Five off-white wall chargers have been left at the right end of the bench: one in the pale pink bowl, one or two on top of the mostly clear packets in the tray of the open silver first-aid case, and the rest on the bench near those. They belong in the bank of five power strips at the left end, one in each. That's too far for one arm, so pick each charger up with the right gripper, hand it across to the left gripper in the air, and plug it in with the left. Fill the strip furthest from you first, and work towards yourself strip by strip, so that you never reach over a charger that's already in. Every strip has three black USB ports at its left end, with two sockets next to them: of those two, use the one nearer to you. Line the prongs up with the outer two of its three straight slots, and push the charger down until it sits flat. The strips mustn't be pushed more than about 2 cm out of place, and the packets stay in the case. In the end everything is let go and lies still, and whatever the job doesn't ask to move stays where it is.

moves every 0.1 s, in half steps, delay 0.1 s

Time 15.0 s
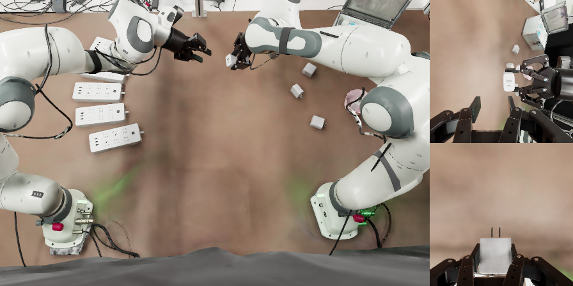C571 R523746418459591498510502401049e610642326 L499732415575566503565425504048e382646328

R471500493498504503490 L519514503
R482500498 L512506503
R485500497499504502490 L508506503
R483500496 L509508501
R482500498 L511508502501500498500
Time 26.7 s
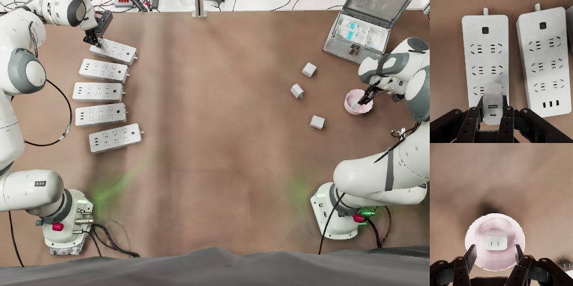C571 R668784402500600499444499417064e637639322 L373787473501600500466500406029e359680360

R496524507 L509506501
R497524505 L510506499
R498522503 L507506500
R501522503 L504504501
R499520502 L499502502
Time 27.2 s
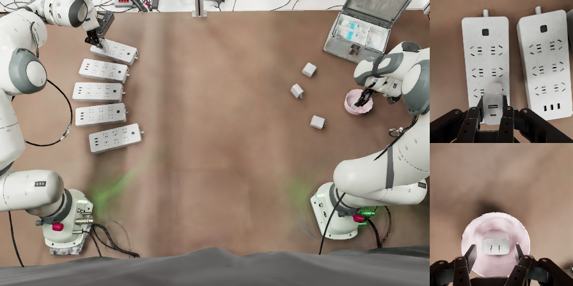C571 R668791403500600499444499417064e638641327 L375788472501600499466500406029e360681360

R500518500 L498502503
R500510500 L498502503
R500508500 L497502505
R500510500 L494502506
R502510501 L495502504
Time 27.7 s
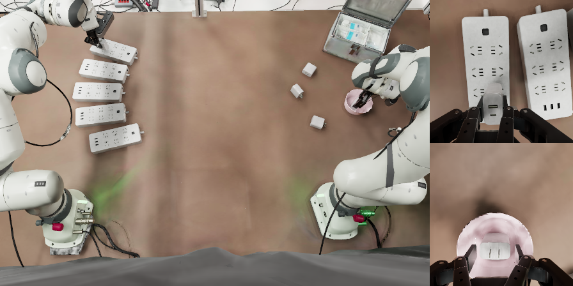C571 R668794403500600499444499417064e638643330 L374788472501600500466500406029e360681360

R502510501 L498502503
R501510503
R499510502 L504502501
R500510500 L507502500
L506502502
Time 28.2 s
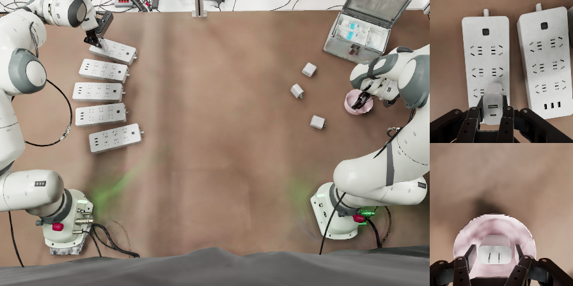C571 R668797403500600499444499417064e639644332 L374788473502600500466500406029e359681360

L504502501
hold
hold
R500500500500502500460 L502508501
R500500500500502500460 L503512502
R500500500498500499460 L502514504
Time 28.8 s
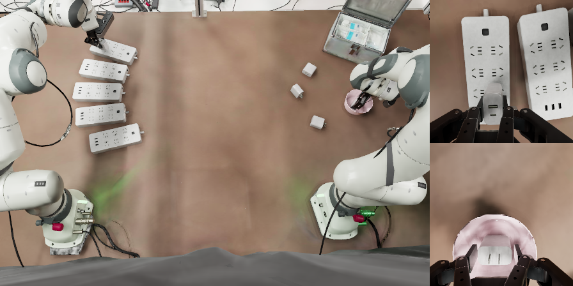C571 R668797403499600499444499417056e639644333 L374789473502600500466500406029e359681360

R500500500498500499460 L501508503
R500500500500500500460 L499504502
R500500500500500500460 L499504502
R500500500500500500460 L499506502
L499506502
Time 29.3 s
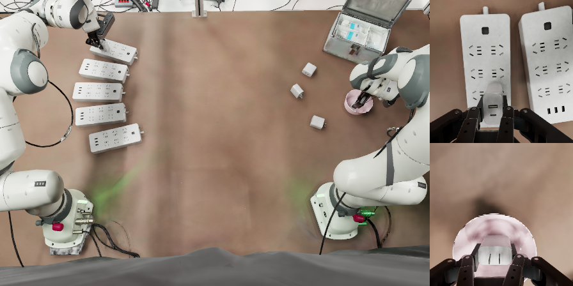C571 R668797403500600499444499417049e639644333 L375791473502600500466500406029e359683360

L499506502
L499510502
L499510502
L499508502
L499508502
L499508502
L499508502
L499508502
L499508502
L499508502
L499508502502500501519
L499508502502500501519
R500460500 L500464500500500500519
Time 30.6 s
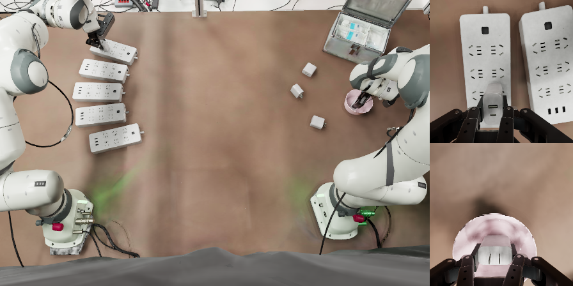C571 R668797403500600499444499417049e638643331 L375792473502600500466500406032e359682360

R500420500 L498416499500500500512
R491392499 L506392494498488492500
R482400495498500503490 L514412486498478482500
R455426499498496513490 L528450480498474474500
R436434503498490521490 L537454474498472474500
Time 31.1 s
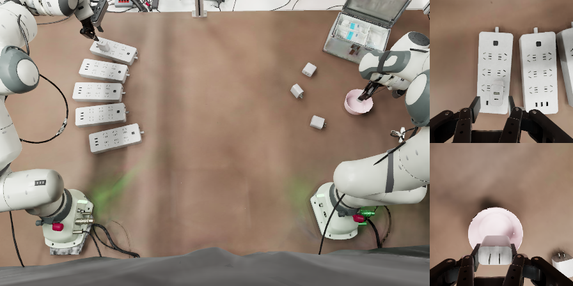C571 R665777403498600499444498417049e636637318 L377773472510599500477502403048e358674356

R426452506501490524490 L546456470497474479500
R432468505500492522490 L543466471495478482500
R442482505501494517490 L536480478497482483500
R439484505502494516490 L536482478497482483500
R430482504502492518490 L539480473495480482500
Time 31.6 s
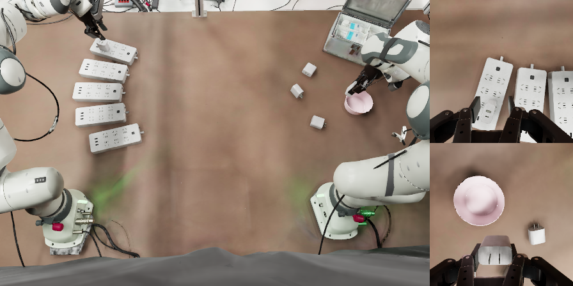C571 R648768404481598498452488413049e634635311 L387765466528596501499501400048e355666351

R436486503501494517490 L539482473494482484500
R437488504501494517490 L538486475494482484500
R432488505502492518490 L542486473493480481500
R433488506502494518490 L541488474494482484500
R438488507503494517490 L539488473494482484500
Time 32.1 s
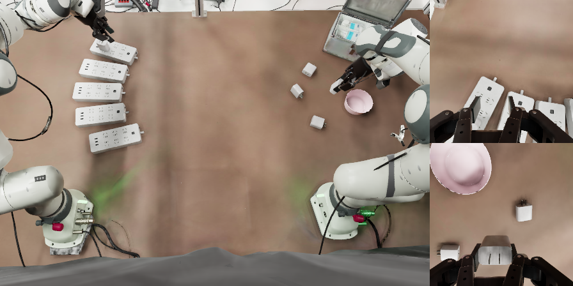C571 R631765405466594497459482410049e632635310 L398761460542591501517494402048e354661346

R433486506502494518490 L542488473492480483500
R436490506503494517490 L539490473494484484500
R435490507503494517490 L538490472491484484500
R433490506504494519490 L544488474488482482500
R436488506502494518490 L538490475491484484500
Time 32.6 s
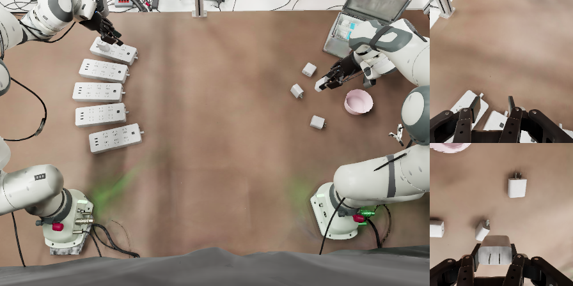C571 R614762406453588497467479408049e631635311 L409758453555584502531482407048e354657343

R438488507503494517490 L538490475491484484500
R432488508505494518490 L543488471488482482500
R435488507505494518490 L541490474489486483500
R438490507503494517490 L538490475489486483500
R435488507504496519490 L539488473488484482500
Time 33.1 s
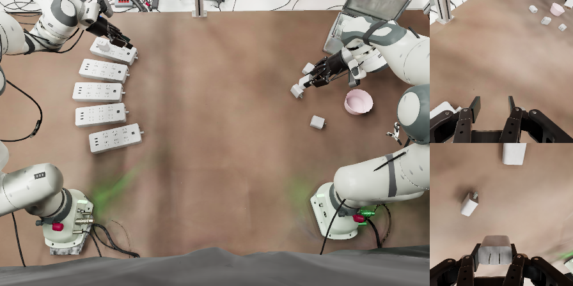C571 R598759407440580496476477406049e629636313 L420756447567575502540467415048e354654340

R435488507505496518490 L538490475489486483500
R436490506505496518490 L540490476487486484500
R433486506505494518490 L542488473485484483500
R437488509505496518490 L538490475487486484500
R437490509505496518490 L537490474487488484500
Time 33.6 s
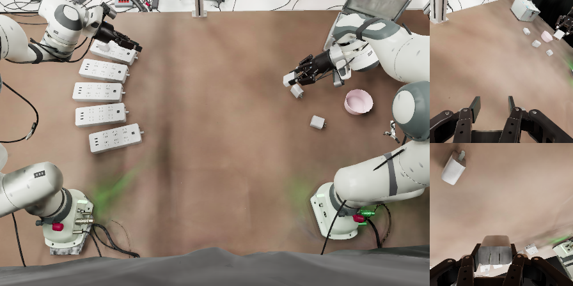C571 R581757409429570495484477404049e627637317 L431754441577564503545450426048e353653338

R433488506507496519490 L541488474485488483500
R438488507505496518490 L538490475487488484500
R435488507506496516490 L541490474485488483500
R434486509505496518490 L541488474483488482500
R437488509505498518490 L537488477485490483500
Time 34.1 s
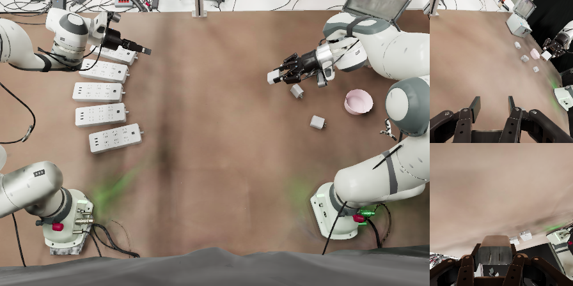C571 R564754410419558495491479403049e625638321 L441751434586552504543433440048e353652337

R437490509505498518490 L537490477485492483500
R435486507507496519490 L541490474483492482500
R438486507506496516490 L540492476485492483500
R437488509506498516490 L540490476482492483500
R432486508507498519490 L541488474481492482500
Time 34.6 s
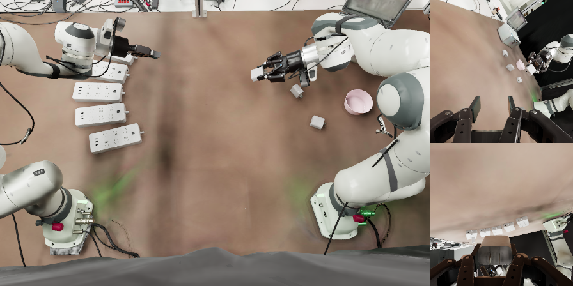C571 R548751411411546494497483402049e622641327 L452749428592538504536418454048e352653338

R435488507507498519490 L539490478484492485500
R438490510507498519490 L539492478485492483500
R437486509507500519490 L542490477482494481500
R438486507506500516490 L539492478482496483500
R435488507508498517490 L537492481482496483500
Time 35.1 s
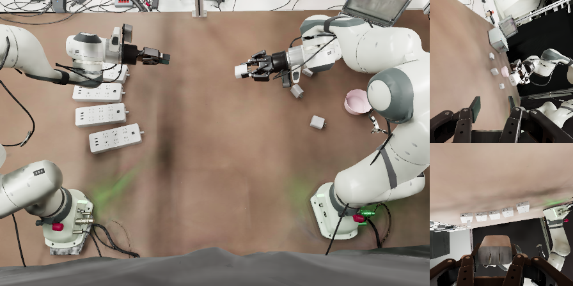C571 R531749412405532494502487401049e619644334 L463747421597524504524407472048e352655341

R434484509508498520490 L543488478481494482500
R438488510507500519490 L543492478482496483500
R440490508506500516490 L543494483482498483500
R437484509506500516490 L542490487482498483500
R441486509506500516490 L539494488484498485500
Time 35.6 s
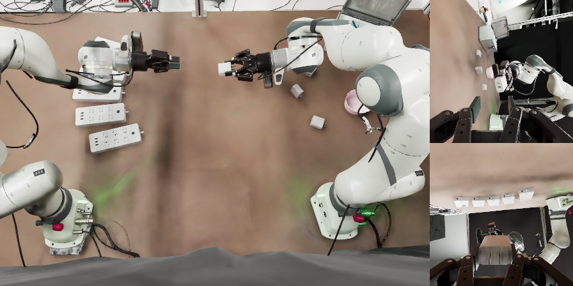C571 R514746413402518494505494400049e615649340 L474744416599510504510401489048e351659345

R464494507505502511490 L523496494491498492500
R474490507503502509490 L522496500494498494500
R474488507503500509490 L526496500496498495500
R468490505503500509490 L533498498
R475496505503502507490 L525500502498500499500
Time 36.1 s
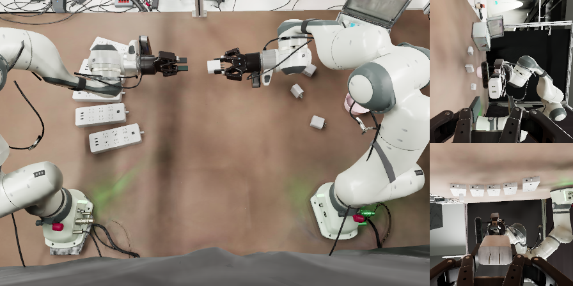C571 R505745414401509494506497400049e612653344 L481744414600502505503400497048e352664349

R482492505503502507490 L517498504497500498500
R485490504503500507490 L513500502
R485494504503500507490 L514502500
R485494504 L514500500498498499500
R483492503502502504490 L516500501
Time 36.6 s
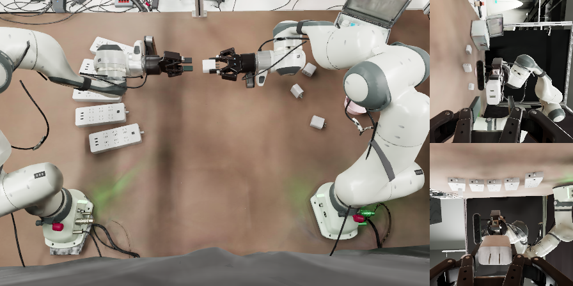C571 R500744414400505494506499400049e611655347 L486743414600501504501400499048e354666350

R488492504 L510500499
R493496503 L505498503
R499498504
R499496504
R499496504
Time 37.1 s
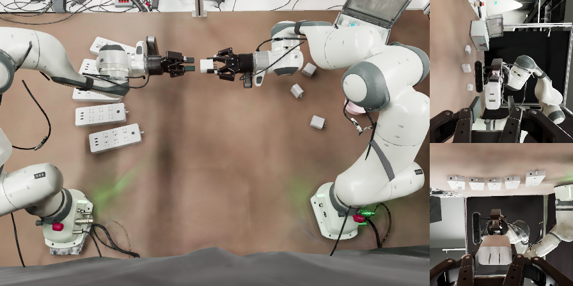C571 R498744414400504495505500400049e610656347 L487743414600501505501400500048e355666351

R499496504
R499496502
hold
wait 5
L514504497499500494500
L529508495498500492500
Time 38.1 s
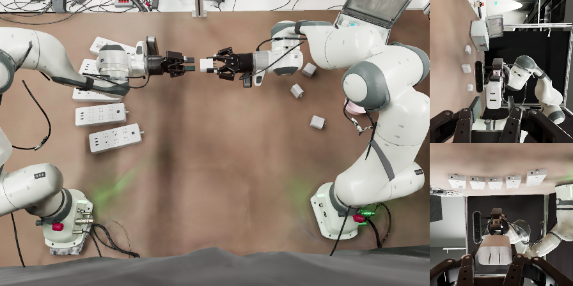C571 R498743415400503495505500400049e610656347 L488743414600500505500400500048e355667351

L538508497
L529502503
L521494504
L516498501
L513500502
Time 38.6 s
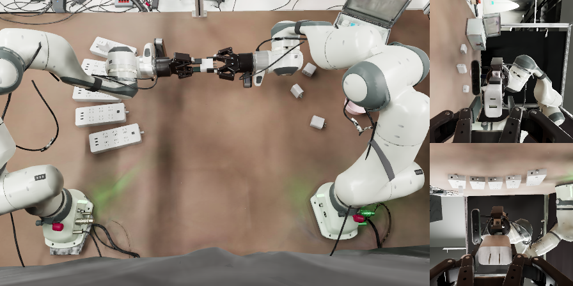C571 R498743415400503495505500400049e610656347 L495744414600497505497400500048e358671354

L509500504
L511502502
L512502501
L516502501
L508500503
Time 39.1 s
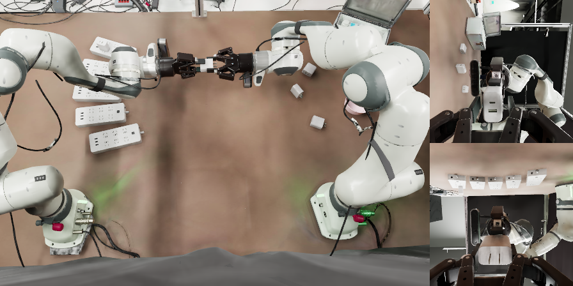C571 R498743415400503495505500400049e610656347 L499744414600497505497400501048e360672355

hold
hold
hold
hold
hold
L501500498500500500460
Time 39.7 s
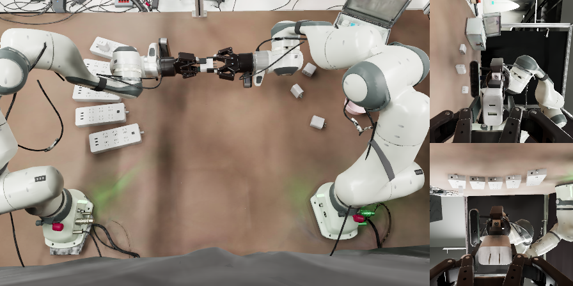C571 R498743414400503495505500400049e610656347 L499744414600497505497400501048e360672355

L501500498500500500460
L500500500500500500460
L500500500500500500465
L500500500500500500470
L500500500500500500471
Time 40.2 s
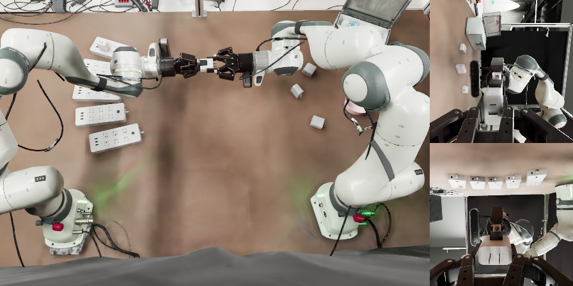C571 R498743415400503495505500400049e610656347 L499744414600497505497400501029e360672355

L500500500500500500471
hold
R502500501500500500521
R502500501500500500521
R528500502500500500521 L471500500
R551500503500500500515 L443502499
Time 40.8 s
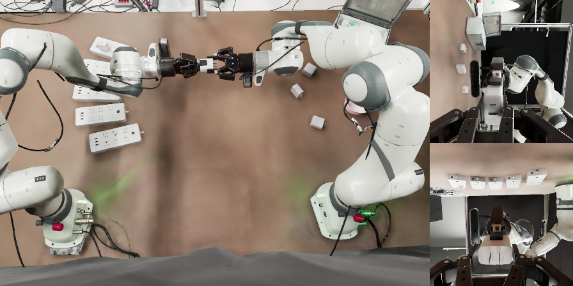C571 R499743415400503495505500400059e611655347 L499744414600497505497400501029e360671355

R569500505504498498506 L423500497503500502490
R564502504506498494500 L427502495507502504490
R558506507509498487500 L436504499514502514490
R557508509512498479500 L437506501523502523490
R559510513514498476500 L433506506526504527490
